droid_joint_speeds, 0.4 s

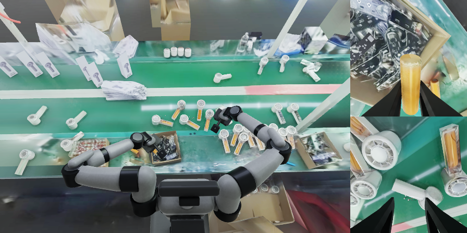R joints -72 54 -79 -88 -32 -17 -58, 483 -261 139, 20 -16 -97, 60 80 -1, 38. L joints -55 76 -74 -134 -29 6 -68, 308 170 125, 0 0 -100, -70 72 0, 21. Camera -100 47 1196, 51 -1 -86, -1 -100 1

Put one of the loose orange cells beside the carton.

[0.00, 0.00, 0.00, 0.00, 0.00, 0.00, 0.00, 0.55, 0.00, -0.22, 0.01, 0.02, -0.01, 0.17, -0.10, 1.00]
